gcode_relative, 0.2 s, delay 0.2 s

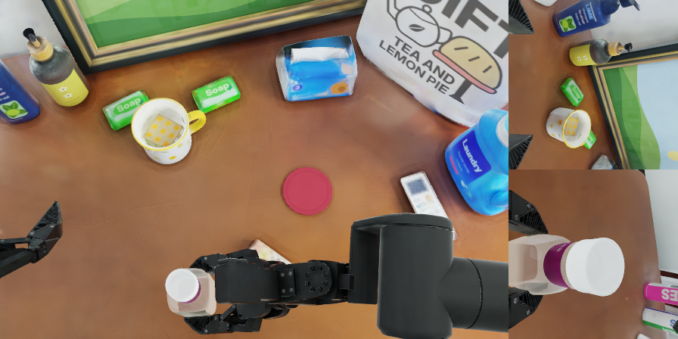R 227 105 123, 1 76 -65, 100 -2 0, 59. L 367 323 211, 77 -23 -59, -27 -96 2, 108. Camera 158 19 878, 32 -2 -95, -6 -100 0

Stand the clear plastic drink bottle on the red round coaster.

T1 G91 G1 X-0.9 Y0.8 Z-1.0 A0.0 B0.0 C0.0 S45.4
